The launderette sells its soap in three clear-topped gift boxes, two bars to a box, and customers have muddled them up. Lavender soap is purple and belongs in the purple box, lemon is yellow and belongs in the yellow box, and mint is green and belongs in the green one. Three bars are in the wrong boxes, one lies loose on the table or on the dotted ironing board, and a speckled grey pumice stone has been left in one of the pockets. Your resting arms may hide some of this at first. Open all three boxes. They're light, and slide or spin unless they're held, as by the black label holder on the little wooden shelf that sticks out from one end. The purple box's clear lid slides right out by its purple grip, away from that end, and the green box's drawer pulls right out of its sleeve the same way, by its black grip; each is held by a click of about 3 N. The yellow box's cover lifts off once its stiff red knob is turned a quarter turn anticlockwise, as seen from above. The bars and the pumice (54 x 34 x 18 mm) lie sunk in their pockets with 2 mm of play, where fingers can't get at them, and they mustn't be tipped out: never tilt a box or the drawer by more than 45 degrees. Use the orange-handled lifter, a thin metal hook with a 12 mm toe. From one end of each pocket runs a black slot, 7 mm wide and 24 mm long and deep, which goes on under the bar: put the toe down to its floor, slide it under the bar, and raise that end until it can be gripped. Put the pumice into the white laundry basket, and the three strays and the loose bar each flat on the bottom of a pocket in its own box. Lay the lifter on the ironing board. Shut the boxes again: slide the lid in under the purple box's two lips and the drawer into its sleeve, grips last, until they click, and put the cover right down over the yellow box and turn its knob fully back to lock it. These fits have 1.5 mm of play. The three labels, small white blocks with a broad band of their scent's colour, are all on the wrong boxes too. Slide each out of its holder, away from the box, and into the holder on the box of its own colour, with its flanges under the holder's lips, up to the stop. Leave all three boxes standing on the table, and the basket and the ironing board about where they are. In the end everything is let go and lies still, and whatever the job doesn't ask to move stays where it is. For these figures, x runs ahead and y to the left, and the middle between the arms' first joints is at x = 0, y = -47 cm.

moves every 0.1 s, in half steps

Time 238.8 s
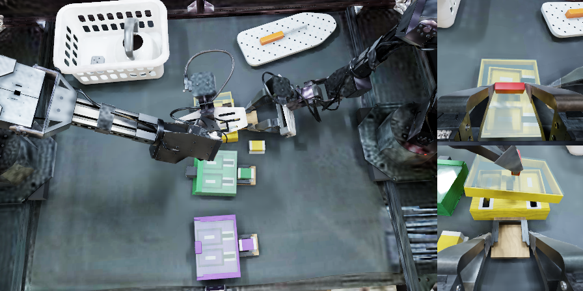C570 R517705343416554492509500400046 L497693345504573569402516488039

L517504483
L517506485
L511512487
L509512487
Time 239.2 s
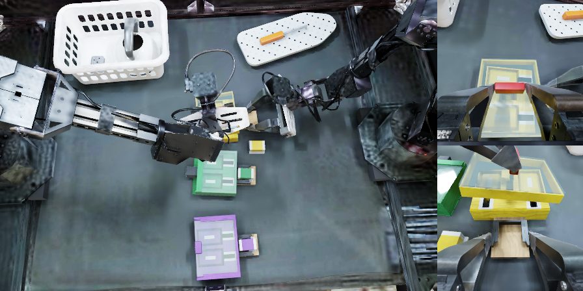C570 R517705343416554492509500400046 L498692344504572569402517487039

L507512488
L509518489508502507490
L511522489511502513490
L509522489513502517490
L507522492513502519490
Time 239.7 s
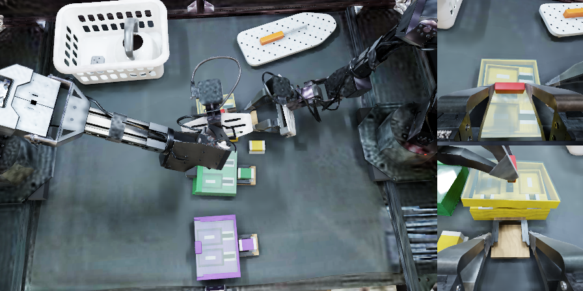C570 R517705343416554492509500400046 L499695344499569573401512488039

L506522494513502519490
L504520496513502517490
L500524496507502513490
L500526498504500506490
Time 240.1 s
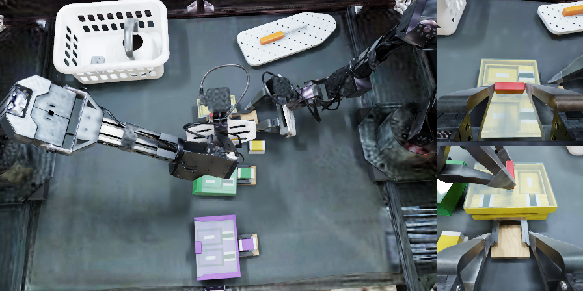C570 R517705343416554492509500400046 L500697343495564577401505489039

L500524498
L500520496
L500514498
L500512498
L500514498
L500512498
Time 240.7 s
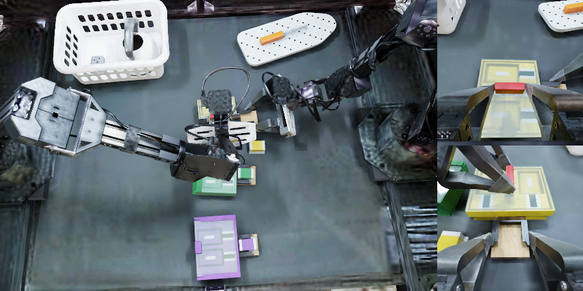C570 R517705343416554493509500400046 L500698343494563577401504489039

L500512498
L498510498
L500510498
L500508498498516500490
L502506498500532500490
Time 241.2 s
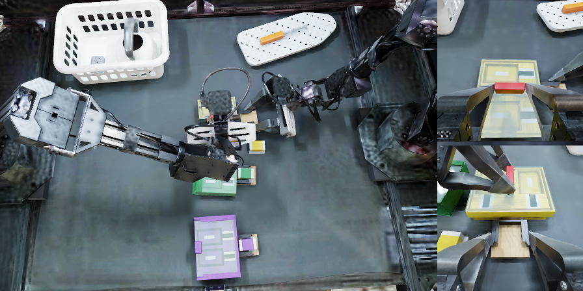C570 R517705343416554493509500400046 L500698343498563578400504493039

L502502498500544500490
L500504498500548500490
L502504496500550500490
L502502496500550500490
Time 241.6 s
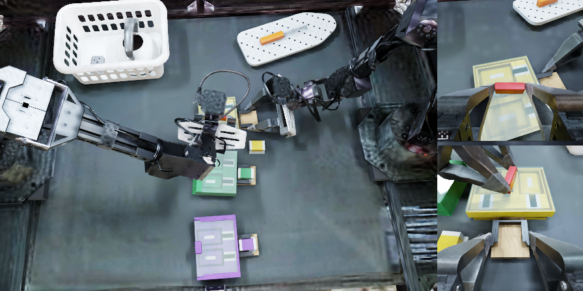C570 R517705343416554493509500400046 L500698343516562577402505517039

L502502498500550502490
L502504496498550502490
L502502496498550500490
L502502496500550500490
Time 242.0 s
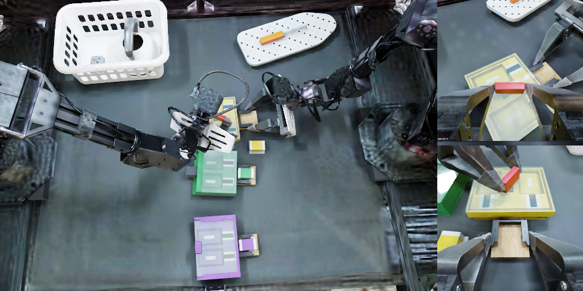C570 R517705343416554493509500400046 L501698343539562568412505547039

L502502496500552500490
L500502496500550502490
L500502496500550502490
L500502496500550502490
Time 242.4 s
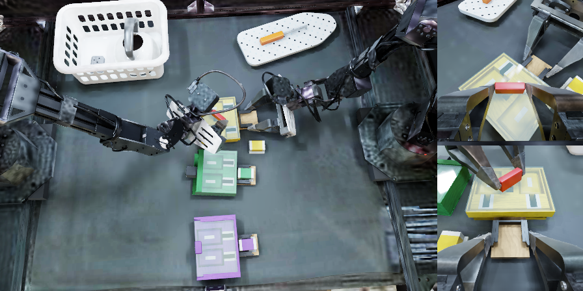C570 R517705343416554493509500400046 L501698343557562554428505570039

L500502496500550502490
L500502494500552500490
L498502494502550502490
L498502494504548502490
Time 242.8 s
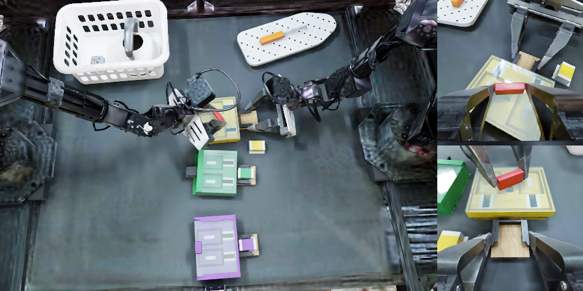C570 R517705343416554493509500400046 L501698343571561535451507587038

L498502494504544502490
L500500494504540502490
L499502492504538502490
L499500492504536500490
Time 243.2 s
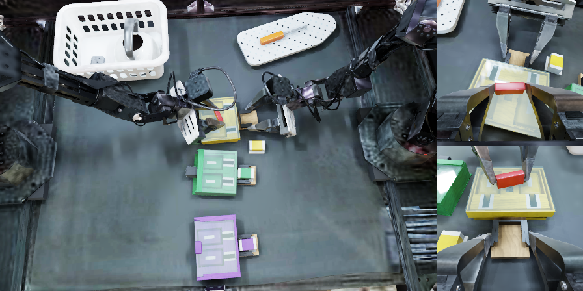C570 R517705343416554493509500400046 L501698342576562519471507595038

L498500494506536500490
L499500492506538500490
L499500492506542500490
L500502494506546500490
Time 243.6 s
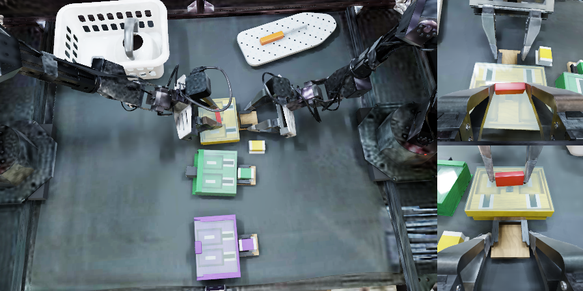C570 R517705343416553492509500400046 L501698341579562502491507599038

L500502496506532500490
L500502498504518500490
L500500500500500500490
L500500500500500500490
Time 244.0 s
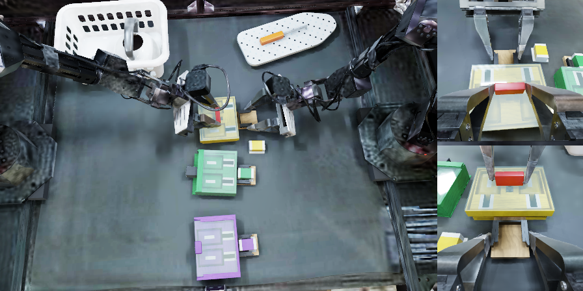C570 R517705344416553493508500400046 L501698342579562497499506600038

hold
hold
hold
R500500500500500500517
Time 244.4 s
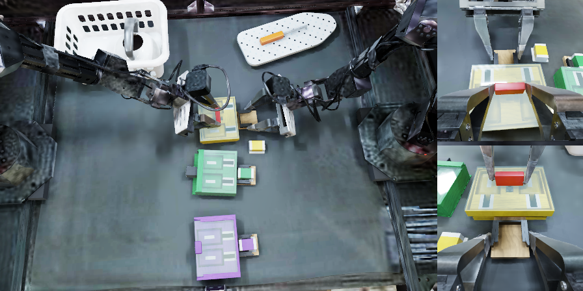C570 R517705343416553493508500400046 L501698342579562497499506600038

R500500500500500500517
R502502500500500500515
hold
hold
